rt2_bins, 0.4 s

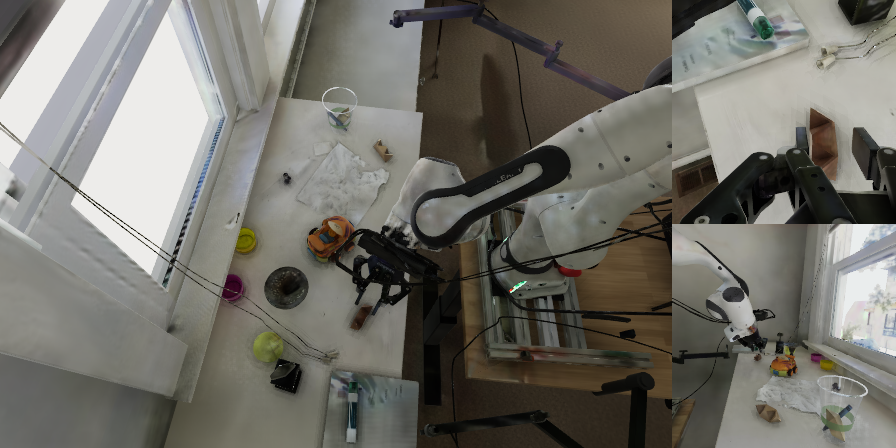R 418 205 57, 34 64 -68, 88 -47 0, 39. Camera 464 476 974, 3 -45 -89, -100 -6 -1

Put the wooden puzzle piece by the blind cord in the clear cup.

0 131 133 112 127 128 129 142
